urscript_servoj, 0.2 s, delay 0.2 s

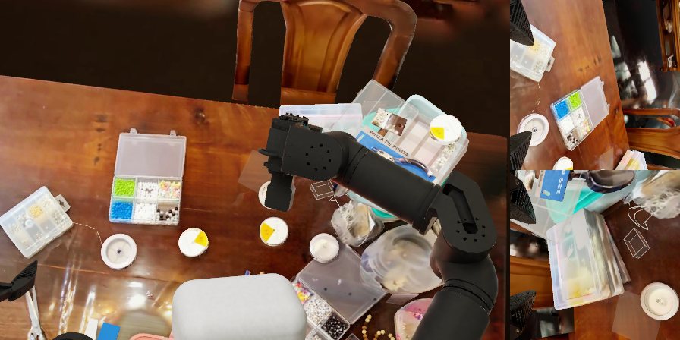R joints 95 -155 -88 -88 43 -15 83, 578 -86 216, 49 -20 -85, 18 98 -13, 76. L joints 33 8 61 -139 1 45 -77, 265 449 221, 75 -30 -59, -36 -93 2, 92. Camera -29 -44 1565, 35 4 -93, 12 -99 0
servoj([1.6622, -2.6994, -1.5391, -1.5291, 0.7478, -0.2535, 1.4400]) # right
rq_move(46) # right
servoj([0.5741, 0.1318, 1.0575, -2.4267, 0.0136, 0.7838, -1.3379]) # left
rq_move(0) # left

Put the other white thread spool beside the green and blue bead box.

servoj([1.6913, -2.4537, -1.6271, -1.3321, 0.7537, -0.2305, 1.5208]) # right
rq_move(45) # right
